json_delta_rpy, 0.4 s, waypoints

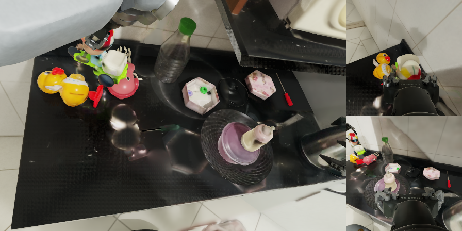R 299 -465 246, 76 29 -58, 36 -93 1, 102. L 640 173 251, 49 19 -85, 79 -50 34, 76. Camera 175 190 690, 43 -35 -83, -16 -94 31

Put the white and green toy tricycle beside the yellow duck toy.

{"left": {"position": {"x": 80.5, "y": 57.3, "z": -58.3}, "rotation": {"roll": -0.2, "pitch": 0.3, "yaw": 17.1}, "grip": 0.54}}
